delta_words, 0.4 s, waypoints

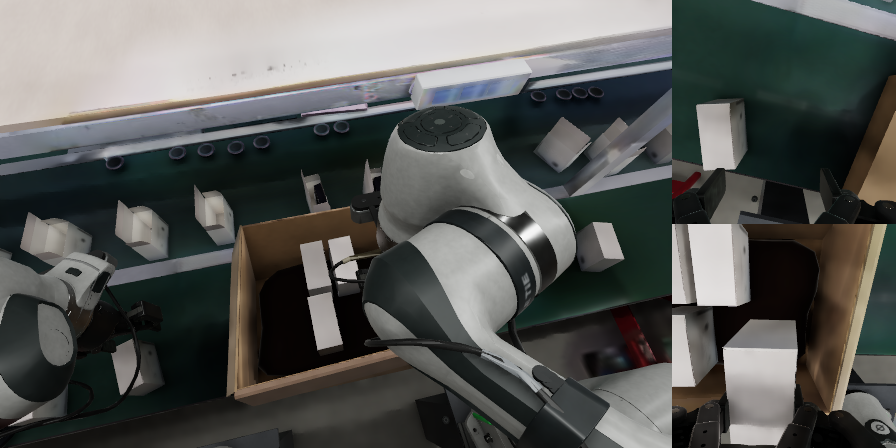R 104 548 146, 6 99 -12, 98 -3 20, 49. L -370 635 87, 3 100 0, 90 -3 44, 80. Camera 852, 0 89 45, 100 0 0

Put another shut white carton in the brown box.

R left 49 down 39 near 14 tipnear 1 tipleft 2 close 1 L left 48 down 24 near 23 ccw 1 tipleft 2 open 1
